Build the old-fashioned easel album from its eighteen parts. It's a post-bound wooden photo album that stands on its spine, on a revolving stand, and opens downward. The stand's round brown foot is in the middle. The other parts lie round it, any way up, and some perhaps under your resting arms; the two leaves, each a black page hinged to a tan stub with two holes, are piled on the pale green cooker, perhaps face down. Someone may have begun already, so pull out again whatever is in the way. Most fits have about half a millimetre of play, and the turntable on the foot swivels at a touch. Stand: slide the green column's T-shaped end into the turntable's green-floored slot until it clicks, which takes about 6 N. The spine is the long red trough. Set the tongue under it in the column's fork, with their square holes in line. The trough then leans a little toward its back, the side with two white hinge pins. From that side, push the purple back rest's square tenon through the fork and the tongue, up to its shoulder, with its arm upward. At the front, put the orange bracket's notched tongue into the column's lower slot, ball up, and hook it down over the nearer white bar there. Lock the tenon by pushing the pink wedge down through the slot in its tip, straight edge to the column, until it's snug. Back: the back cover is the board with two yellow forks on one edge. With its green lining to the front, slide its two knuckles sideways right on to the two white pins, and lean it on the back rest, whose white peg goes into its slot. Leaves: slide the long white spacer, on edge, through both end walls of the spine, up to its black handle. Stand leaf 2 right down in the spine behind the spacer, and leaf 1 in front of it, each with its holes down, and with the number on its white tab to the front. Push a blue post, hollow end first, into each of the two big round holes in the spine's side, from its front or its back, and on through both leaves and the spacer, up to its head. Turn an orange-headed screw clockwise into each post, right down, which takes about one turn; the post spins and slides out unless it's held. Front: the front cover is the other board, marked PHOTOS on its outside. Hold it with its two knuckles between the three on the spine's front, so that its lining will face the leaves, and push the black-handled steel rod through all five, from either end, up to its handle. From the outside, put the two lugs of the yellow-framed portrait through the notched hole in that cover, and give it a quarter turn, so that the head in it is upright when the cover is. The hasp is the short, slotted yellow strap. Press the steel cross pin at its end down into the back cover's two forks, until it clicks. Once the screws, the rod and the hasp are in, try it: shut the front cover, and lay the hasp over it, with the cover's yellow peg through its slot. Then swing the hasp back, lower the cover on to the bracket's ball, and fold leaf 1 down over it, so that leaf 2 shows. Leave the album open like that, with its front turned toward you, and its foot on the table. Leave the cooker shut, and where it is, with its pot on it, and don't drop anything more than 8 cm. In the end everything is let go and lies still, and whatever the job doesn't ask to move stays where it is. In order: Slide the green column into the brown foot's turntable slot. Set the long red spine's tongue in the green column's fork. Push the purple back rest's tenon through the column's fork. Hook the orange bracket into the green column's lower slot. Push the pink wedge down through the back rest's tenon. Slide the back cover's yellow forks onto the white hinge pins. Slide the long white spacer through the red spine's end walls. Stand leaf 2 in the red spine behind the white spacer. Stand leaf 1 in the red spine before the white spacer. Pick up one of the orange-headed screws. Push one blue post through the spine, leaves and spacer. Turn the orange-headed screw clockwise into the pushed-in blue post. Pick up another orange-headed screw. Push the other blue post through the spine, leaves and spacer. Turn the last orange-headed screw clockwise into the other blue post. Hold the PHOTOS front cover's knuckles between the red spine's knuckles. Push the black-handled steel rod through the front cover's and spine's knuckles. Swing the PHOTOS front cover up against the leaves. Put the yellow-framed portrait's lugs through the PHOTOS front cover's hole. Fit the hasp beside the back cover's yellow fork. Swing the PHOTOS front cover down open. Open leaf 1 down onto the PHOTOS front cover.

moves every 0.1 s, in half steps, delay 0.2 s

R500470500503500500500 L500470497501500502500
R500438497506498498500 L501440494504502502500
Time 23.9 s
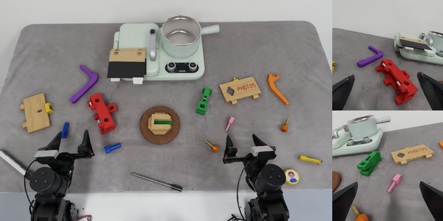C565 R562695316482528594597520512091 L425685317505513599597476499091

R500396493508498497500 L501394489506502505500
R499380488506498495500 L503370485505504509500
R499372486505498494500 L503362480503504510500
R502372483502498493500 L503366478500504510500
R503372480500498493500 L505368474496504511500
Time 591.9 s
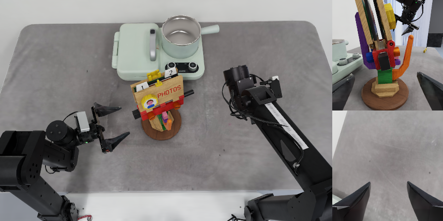C565 R577678347546575547520543412053 L466683326594494535535498406090

R606546441467518516500 L495498509
R598548430470518520500 L498498507
R593550424470518523500 L498500504
R582550417475520527500
R577550410478520530500
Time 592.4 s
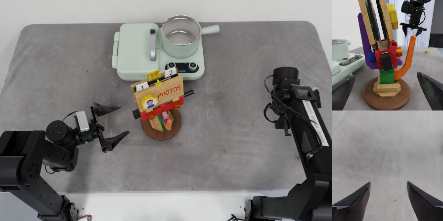C565 R607690330540590516497519402053 L466683326593494536536498407090

R562550410483520531500
R550550414488518530500
R532546427491516527500
R522540437494514522500
R511532456498510517500
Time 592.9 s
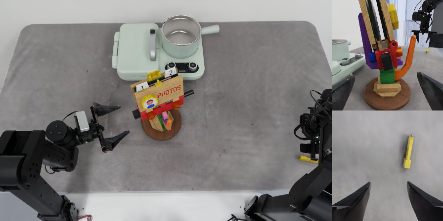C565 R621700310521598500477505403053 L466683327593494537537498407090

R507526470500508513500
R501516489500504507500
R499506498
hold
hold
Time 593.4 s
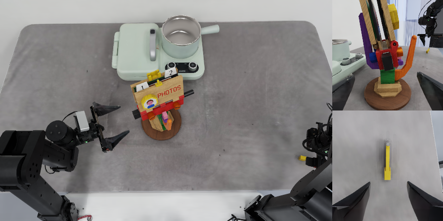C565 R623705303513599498472501404053 L466683327593494537537498407090

R504508499494500489475
R509512495489500476475
R520510493483502458487
R527504492483504445500
R526496495487506444500
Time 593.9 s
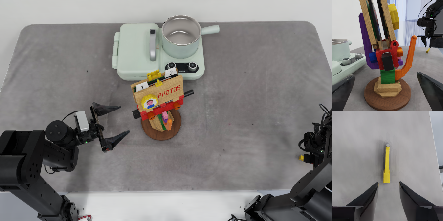C565 R623708303525596491474498403029 L466683327593494537537498407090

R526490498492506450500
R520486500497506460500
R516486501498504468500
R510488500501504482500
R507492500501504492500
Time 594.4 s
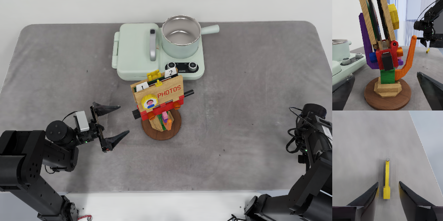C565 R627707302556581484474499404029 L466683327593494537537498407090

R504496499
R502496499
R502496499
R502496499
R502496499
R503496498
R502498499
R502498499
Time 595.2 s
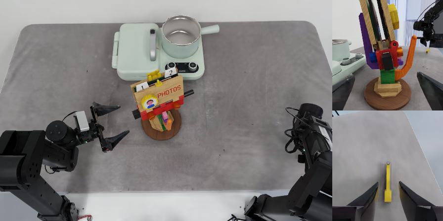C565 R628707302558580484472500404029 L466683327593494537537498407090

hold
R513512497
R522526496
R518522497
R514520499
R514520499
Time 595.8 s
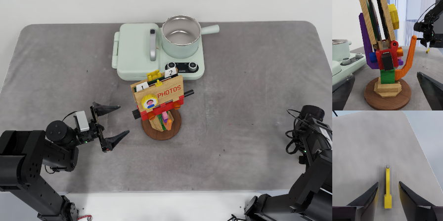C565 R631710301559579483472501404029 L466683327593494537537498407090

R515522496
R512520499
R508516501
R507514502
R507514500
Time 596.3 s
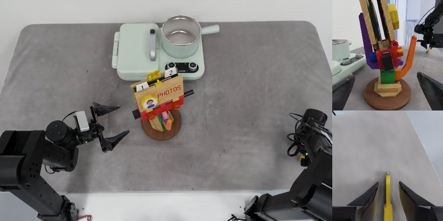C565 R634713300559579483472501404029 L466683327593494537537498407090

R507516500
R507516500
R504512502
R501506502
R498504501
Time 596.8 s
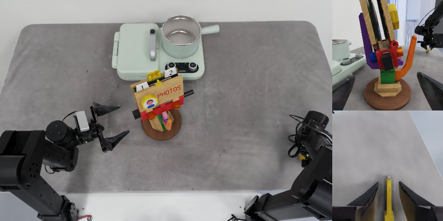C565 R635716300559579483472501404029 L466683327593494537537498407090

R498504501
R498504501
R498504501
R498504501
R498504501
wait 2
R500502500500500500471
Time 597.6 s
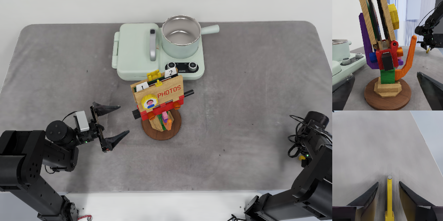C565 R635716300559579484472501404029 L466683327593494537537498407090

R500500500500500500471
R500500500500500500486
R500500500500500500495
R500500500500500500495
R500500500500500500495
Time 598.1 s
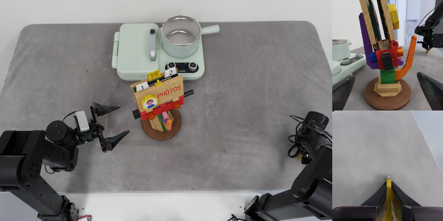C565 R635716300559579484472501404006 L466683327593494537537498407090

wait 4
R500472500 L506474508512498499460
R500444500 L511450514522496499460
R464448532506482518495 L521412517535494496460
R428468563509464538495 L528392516542492493478
R394482579512452551495 L533380513545490490490
R381482579514448555495 L535376509544490489500
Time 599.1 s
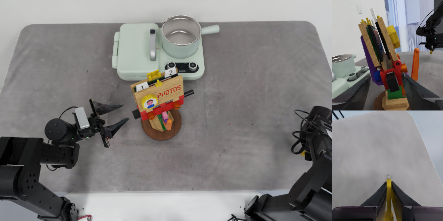C565 R630708307551586493482503402006 L470668329591483537540516410036

R371478569513448556495 L541374504541488488500
R368474561513450553495 L545378503539486488500
R363470548513450553495 L556386500533482490500
R360466542513450553495 L566394500528478494500
R359460530514452555495 L590428502518474504500
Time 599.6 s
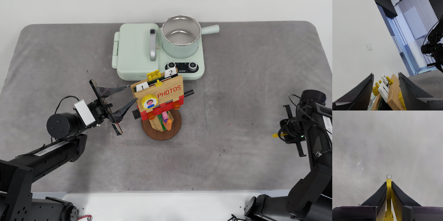C565 R600702323508598517519515403006 L481637328585461535550542424034

R357456524516452553495 L608458503508470514500
R359450513514454555495 L616514499498470527500
R359444507516454553495 L612550495494472535500
R366444497514456555495 L603582486490478540500
R373442489514458555495 L593592476491482537500
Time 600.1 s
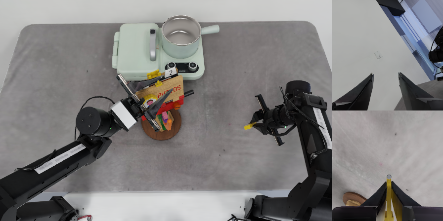C565 R567692328459589521541539418006 L507630325582467546557554437034

R395446485514464547495 L581598468491486535500
R411452483512470541495 L572598462492488532500
R435462484509478531495 L560592459492490526500
R451468485505484526495 L550588457491492522500
R473480491502490516495 L535574460494494515500
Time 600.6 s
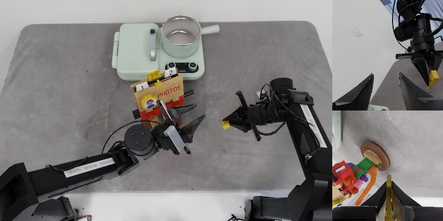C565 R544681325427567514543561434006 L527654316583495555546563437034

R485488494502494509495 L526566465494494512500
R493492498 L518546474495494506500
R493492498 L513530477
R494492499 L506514488
R494492499 L502502496
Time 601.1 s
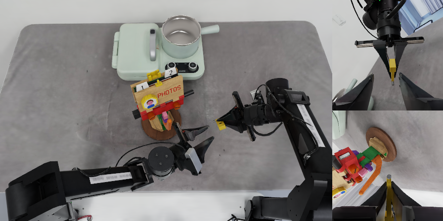C565 R541680324423563511543564436006 L534669308581506559541565436034

R494492499 L502496499
R494492499 L502496499
R494492499
R494492499
R496494498
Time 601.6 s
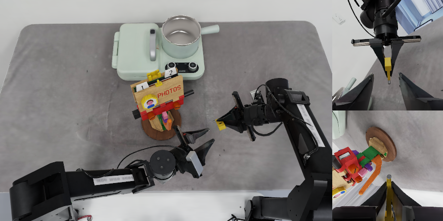C565 R541679324423563511542564436006 L534670308580506559542565436034

hold
hold
hold
hold
hold
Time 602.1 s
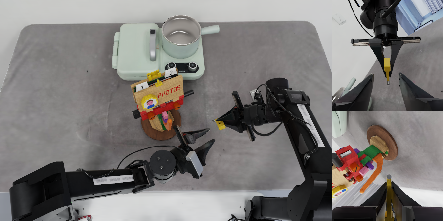C565 R541679324422562511542564436006 L534669308581506559542564436034

L514502512
L527504522
L521504517
L518502514
L519500515
L521502517499500498500
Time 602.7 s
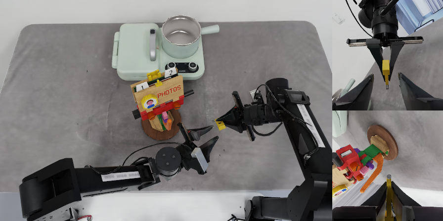C565 R541679324422562511542565436006 L539670311580505559543564436034

L515504513
L512502509
L510500510
L511502511
L511504511
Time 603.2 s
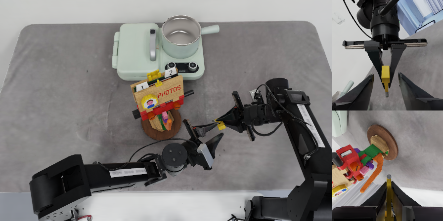C565 R540679324422562511542565436006 L542670313580505560544563436034

L513504510
L508504507
L502504503
hold
hold
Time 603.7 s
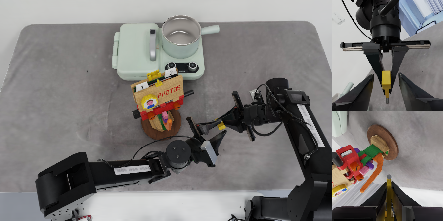C565 R540679324422562511542565436006 L544670315580505560544563436034

L501502502498502501466
L501502502498502501466
L498502501498500501482
L500502500500500500489
L500502500500500500489
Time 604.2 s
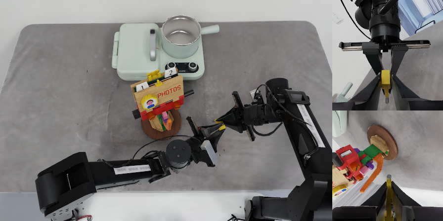C565 R541679324422562511542565436006 L544671315580505559543563436011

L500500500500500500489
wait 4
R500500500500500500521
R500500500500500500521
R500502500500500500514
hold
hold
hold
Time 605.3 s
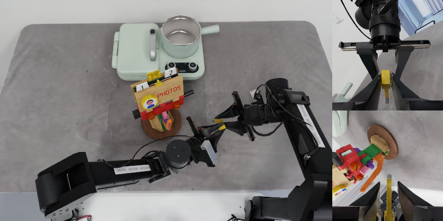C565 R540679323422561511542565436025 L544671315580505559543563436011

hold
R519484498502500499540
R536468495502500499540
R551446494506498498540
R554436491513496497532
R530432500538488494519
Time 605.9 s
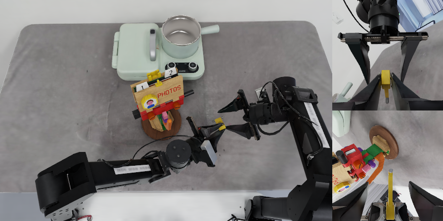C565 R546673324422562513542566438071 L544671315580505559543563436011

R503434508560482492507
R490430513573480490500 L501486522497502502490
R488430517576480487500 L503470543491504505490
R488432514576478487500 L494444570484504502490
R487436513575476486500 L485430582478506501490
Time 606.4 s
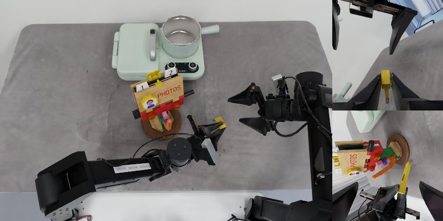C565 R548656324424557531553582477090 L545669319581508558542562434011

R486436508576476484500 L469424584476506498490
R484436505578476483500 L458424580473508498490
R483436501578476483500 L446426574471508495490
R483436498577476481500 L437424569470508493490
R482436493577476481500 L422430560467508493490
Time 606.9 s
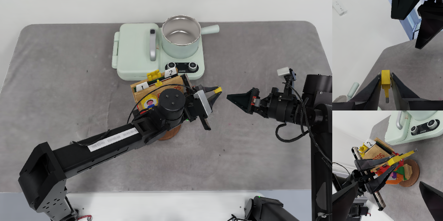C565 R545642324423543547561571536090 L536648341583515554542548423011

R481436489578478480500 L413434551465508494490
R482438483574480481500 L400446541458506497490
R484438479569482482500 L392456530452506499490
R487448480559486485500 L390474511446504501490
R487454480550488487500 L394490496441504502490
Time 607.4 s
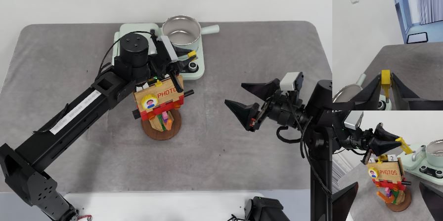C565 R541629320419525553558528576090 L514631356585524547542522412011

R491464485537492489500 L413510481445502504490
R495472486530494492500 L428516472450502503490
R498484494516498495500 L452512471461502502490
R499492498509500498500 L465508474471502502490
L482506483484502502490
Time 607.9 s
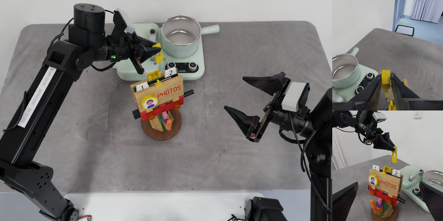C565 R539622316417516553554502584090 L493629355584541535543488411011

R501496502 L493502490493502500490
R502498503 L501500494
R502498503 L501498494
R502498503 L499498496
R502498503 L499498496
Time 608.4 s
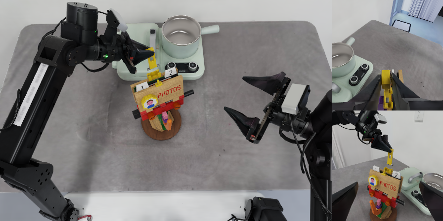C565 R538622316417515553554500584090 L491630354584544532543482412011

R502498503 L501498494
R502498503 L499498496
L500498497
L499498496
L499498496
L499498496
L499498496
L501504494
L501510494498504501490
